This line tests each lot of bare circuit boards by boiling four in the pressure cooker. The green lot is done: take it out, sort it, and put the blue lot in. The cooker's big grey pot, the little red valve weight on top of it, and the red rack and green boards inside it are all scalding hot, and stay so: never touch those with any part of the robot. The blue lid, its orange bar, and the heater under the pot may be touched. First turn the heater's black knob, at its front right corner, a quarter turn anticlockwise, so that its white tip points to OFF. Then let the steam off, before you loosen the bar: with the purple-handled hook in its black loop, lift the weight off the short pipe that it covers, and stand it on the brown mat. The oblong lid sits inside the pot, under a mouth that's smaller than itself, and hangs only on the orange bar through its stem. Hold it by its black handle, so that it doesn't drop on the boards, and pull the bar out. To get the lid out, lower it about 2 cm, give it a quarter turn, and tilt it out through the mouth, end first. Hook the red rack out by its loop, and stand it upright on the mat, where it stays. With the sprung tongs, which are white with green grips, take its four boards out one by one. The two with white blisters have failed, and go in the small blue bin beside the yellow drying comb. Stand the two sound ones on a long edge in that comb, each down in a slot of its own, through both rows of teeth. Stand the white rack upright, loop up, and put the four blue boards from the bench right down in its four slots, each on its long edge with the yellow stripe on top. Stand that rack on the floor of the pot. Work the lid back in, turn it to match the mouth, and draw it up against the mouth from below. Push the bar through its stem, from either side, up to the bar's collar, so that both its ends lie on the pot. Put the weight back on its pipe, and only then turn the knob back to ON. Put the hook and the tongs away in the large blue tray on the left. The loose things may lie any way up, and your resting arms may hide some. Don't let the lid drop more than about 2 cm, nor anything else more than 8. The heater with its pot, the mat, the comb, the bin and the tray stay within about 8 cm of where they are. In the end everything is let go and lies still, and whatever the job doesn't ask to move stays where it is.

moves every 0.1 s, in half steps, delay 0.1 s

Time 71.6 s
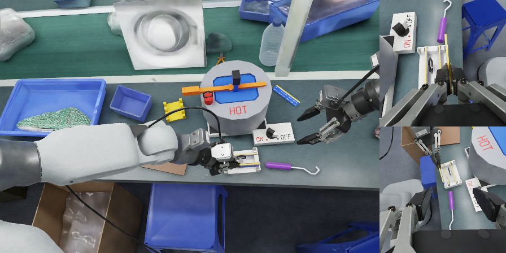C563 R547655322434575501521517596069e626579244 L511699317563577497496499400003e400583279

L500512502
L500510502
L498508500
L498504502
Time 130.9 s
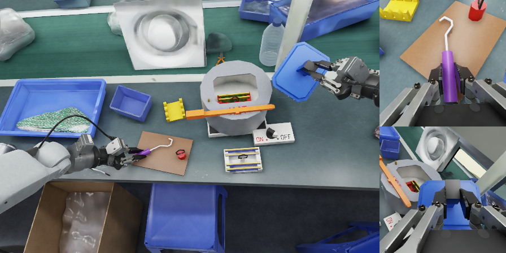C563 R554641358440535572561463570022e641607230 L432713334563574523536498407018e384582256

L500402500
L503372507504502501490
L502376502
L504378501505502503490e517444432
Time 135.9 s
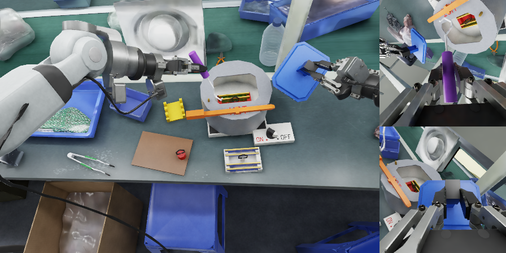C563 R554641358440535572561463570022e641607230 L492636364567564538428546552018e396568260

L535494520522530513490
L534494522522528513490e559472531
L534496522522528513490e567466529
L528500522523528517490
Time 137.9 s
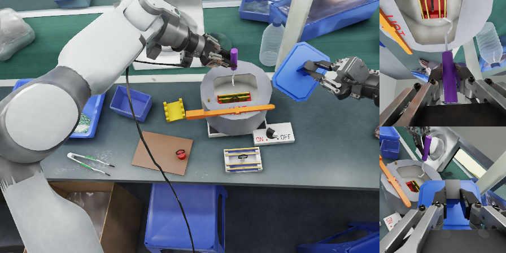C563 R554641358440535572561463570022e641607230 L515655379573567515489491599018e430578292

L498520502
L498522502
L498520502
L498518502
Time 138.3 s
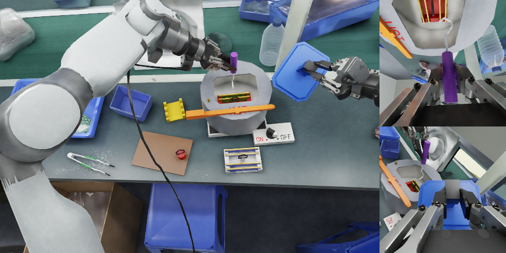C563 R554641358440535572561463570022e641607230 L515658379573567515489491599018e429579293

L498520500
L498520500
L500514500
L500508502
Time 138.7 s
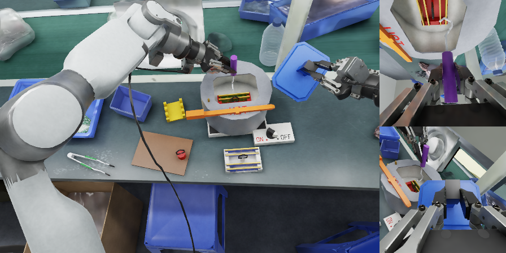C563 R554641358440535572561463570022e641607230 L514661379573567515489491599018e429580294

hold
hold
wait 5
L505512497500502500490
L511524494498504500490
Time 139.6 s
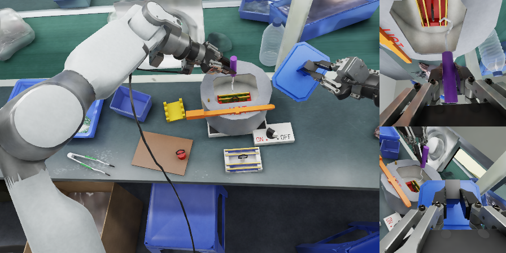C563 R554641358440535572561463570022e641607230 L514662379573567515489491599018e429581294

L509532494
L505530495
L503518486
L502510474
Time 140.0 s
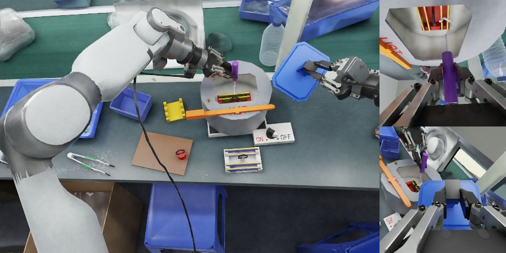C563 R554641358440535572561463570022e641607230 L516668378573567513490491599018e430583295

L500500469
L500496473
L499488484
L500482492
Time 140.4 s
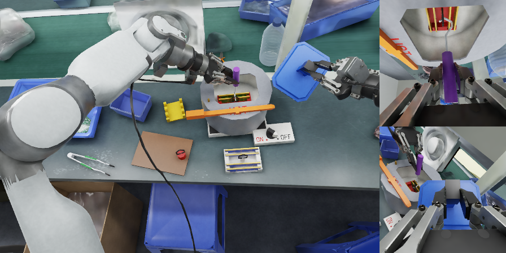C563 R554641358440535572561463570022e641607230 L516668374573567513490491599018e428580293

L498478498
L498476498
L500464498
L500450500
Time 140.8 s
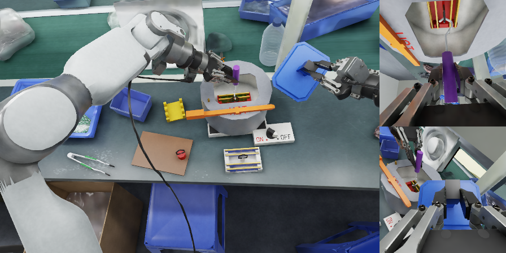C563 R554641358440535572561463570022e641607230 L516665373573567513490492599018e428578292

L502460502
L503476503
L504492499
L504494499
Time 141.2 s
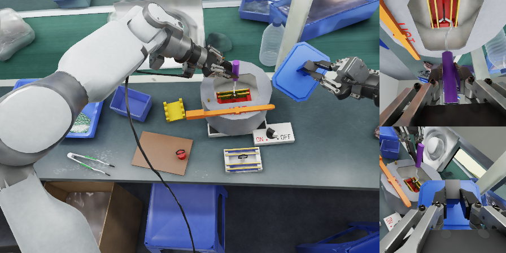C563 R554641358440535572561463570022e641607230 L516660373573567513490491599018e428576291

L504494499
L502492498
L502494498
L502496500
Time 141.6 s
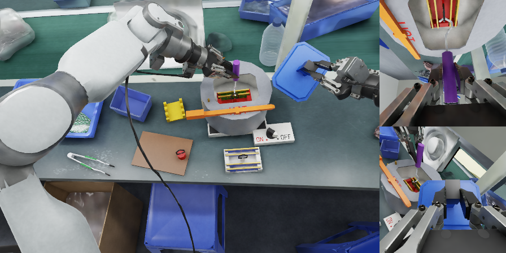C563 R554641358440535572561463570022e641607230 L516659373573567513490492599018e428576291

hold
hold
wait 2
L500458500
L498414500
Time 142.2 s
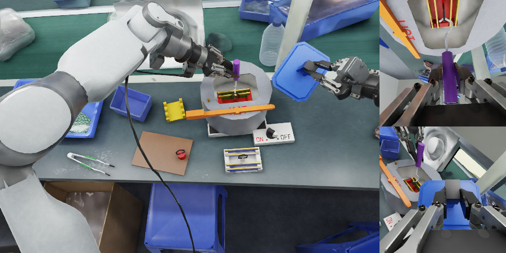C563 R554641358440535572561463570022e641607230 L516658373573567512490492599018e428575290

L501382506
L500384508
L497404505
L495418503e517468479
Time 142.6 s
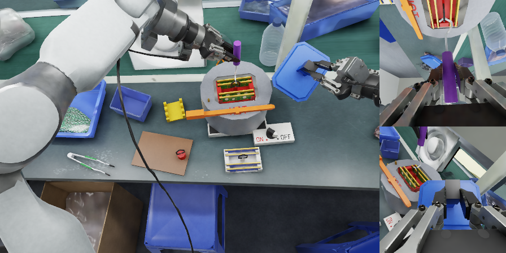C563 R554641358440535572561463570022e641607230 L516641373573567512490493599018e428570287

L476452489505500505490e500466471
L454482476506502509490
L440498465506502509490
L439504460504502509490
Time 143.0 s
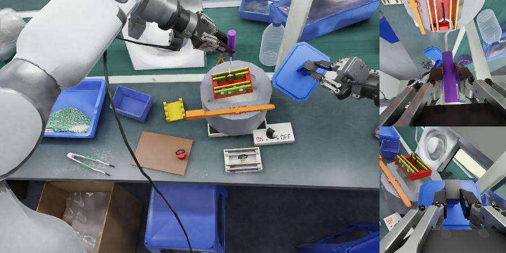C563 R554641358440535572561463570022e641607230 L510630369571569514492489599018e427564280

L439504458504504509490
L439504458506504511490
L437504458506502511490e478470448
L439502458504502509490
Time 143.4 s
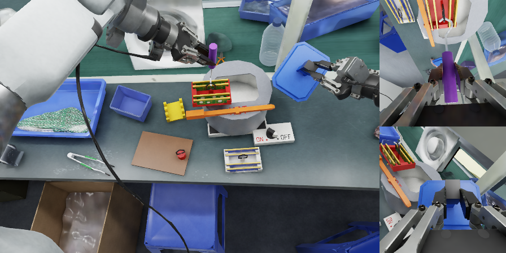C563 R554641358440535572561463570022e641607230 L498630361567573514495485599018e420559272

L435504460504502511490
L435506458504502511490
L439502458506502509490
L439502458506504509490
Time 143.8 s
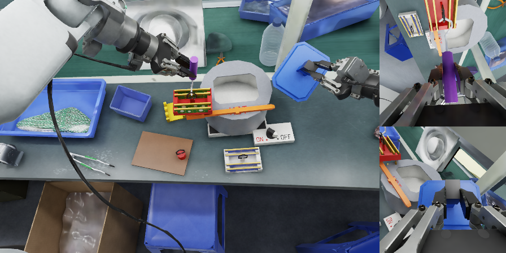C563 R554641358440535572561463570022e641607230 L486631353562577516498482598018e415555262

L439504458504504509490e485482448
L439504458504502509490e489480448
L435506460504502511490
L435504458506502511490
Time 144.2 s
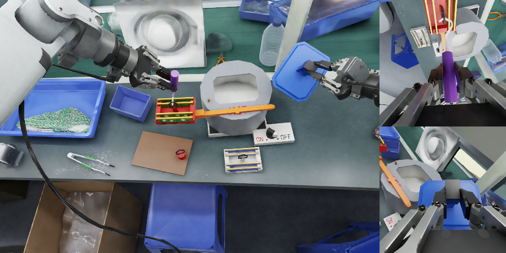C563 R554641358440535572561463570022e641607230 L474632345557580517502478598018e411552252

L437504458504502509490
L439502458504502509490
L440514463502502509490
L442524465503502507490e490496459
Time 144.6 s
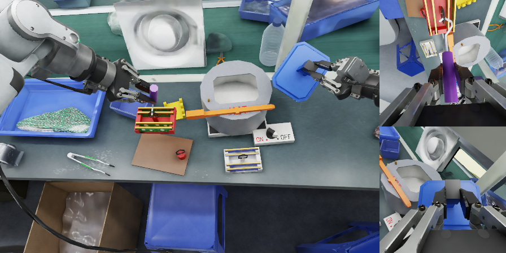C563 R554641358440535572561463570022e641607230 L462632337552583519505475597018e407551242

L454546476498500502490e491502484
L464562488494498499490
L476572497491498494490
L485576503490496492490
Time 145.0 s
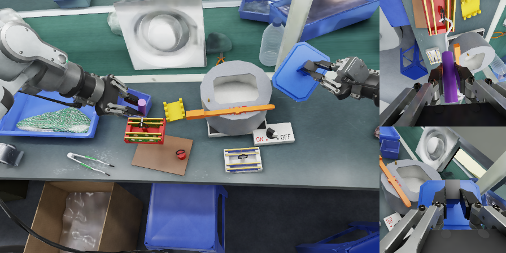C563 R554641358440535572561463570022e641607230 L454641334552584517505477597018e404552240

L489576506490496492490
L488576508490498492490e498520549
L488576510490498492490e501520553
L485576511489496494490
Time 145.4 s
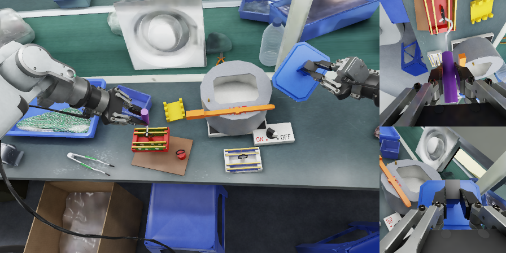C563 R554641358440535572561463570022e641607230 L453655335557581512503483599018e401557249

L488576510489496494490
L488574510490496492490
L493552505495498495490
L495528503
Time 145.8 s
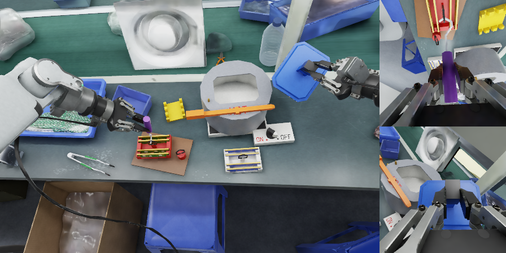C563 R554641358440535572561463570022e641607230 L451669336561579508500490599018e400563258

L500516502
L500518498e508500512
L498524498e509502514
L498530498
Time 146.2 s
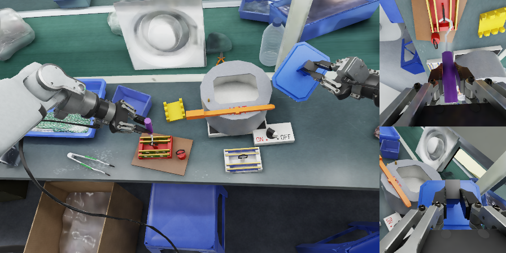C563 R554641358440535572561463570022e641607230 L451672337562578509500489599018e400565260

L497526503
L497516512
L499506524
L500502529
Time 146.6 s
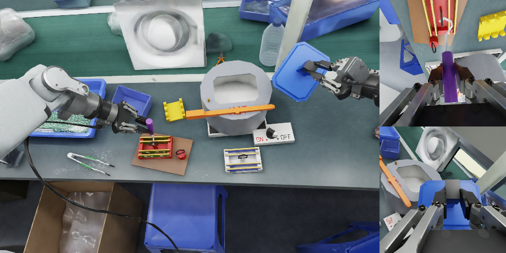C563 R554641358440535572561463570022e641607230 L451675339562578509499490599018e401566263

L498486518
L499468506
L498448502
L498438502
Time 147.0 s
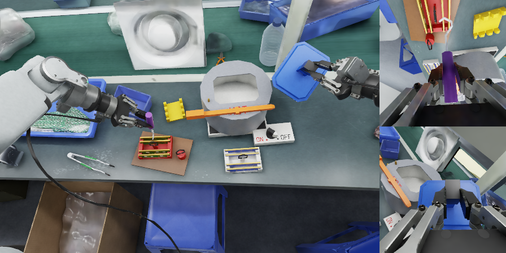C563 R554641358440535572561463570022e641607230 L451671342562578508500490600018e402565264

L497462503e514480491
L500488502e514488501
L495506497
L495506497
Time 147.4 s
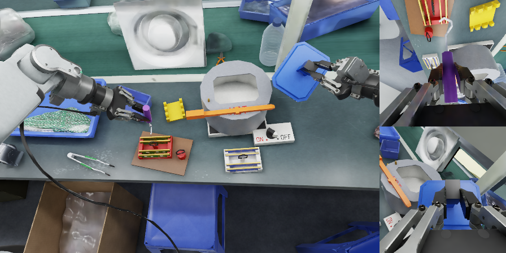C563 R554641358440535572561463570022e641607230 L451664343562578509500489599018e404562262

L497506495
L497506495
L498504498
hold
hold
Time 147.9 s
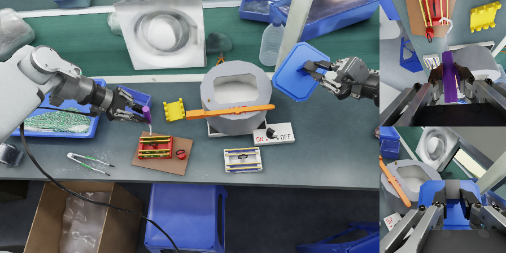C563 R554641358440535572561463570022e641607230 L451664342562578508500490599018e404562262

L524490495500498498490
L549478490
L565470485499498496490
L568470488499498494490
L566476488499498494490
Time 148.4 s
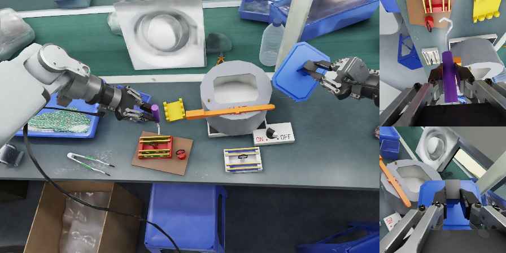C563 R554641358440535572561463570022e641607230 L460660341563577509497490599018e407559260

L568480486e528476492
L571486484501498496490e532476495
L569492484499498494490
L567498482499498494490
